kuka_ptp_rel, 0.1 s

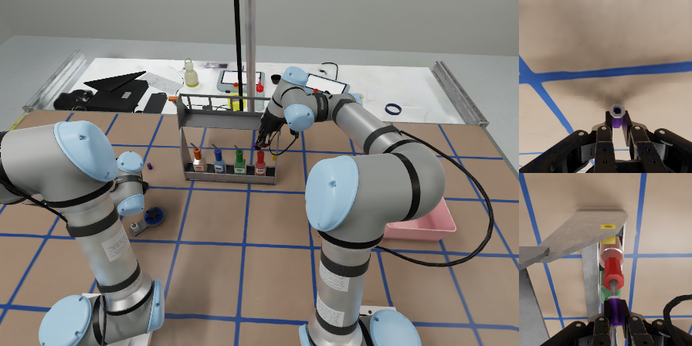R joints 100 -66 83 -112 -71 101, 622 -42 205, 0 35 -94, -100 0 0, 16. L joints -72 -114 -131 -9 120 117, 470 533 26, 5 55 -83, -100 9 0, 16. Camera -110 -63 949, 63 1 -78, 4 -100 1

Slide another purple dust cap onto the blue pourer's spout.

R: GRIP(0.1)
L: PTP_REL {A1 0.01, A2 -0.19, A3 -0.04, A4 0.27, A5 -0.01, A6 0.13}
L: GRIP(0.5)
